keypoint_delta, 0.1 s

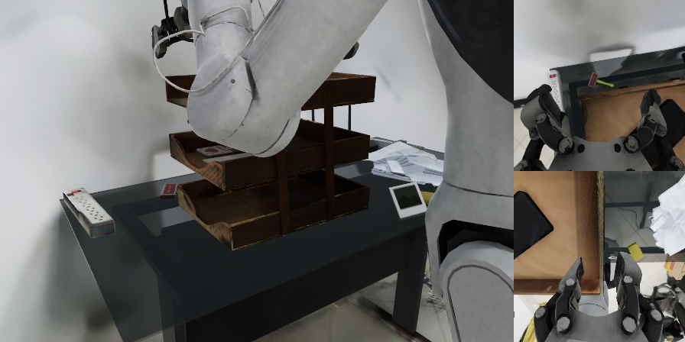R 178 38 948, -13 97 20, 84 0 54, 48. L -153 21 893, -34 58 74, 91 -1 42, 120. Camera 389, 0 32 95, 100 1 0

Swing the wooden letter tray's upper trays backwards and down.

R500509501504501503496500498
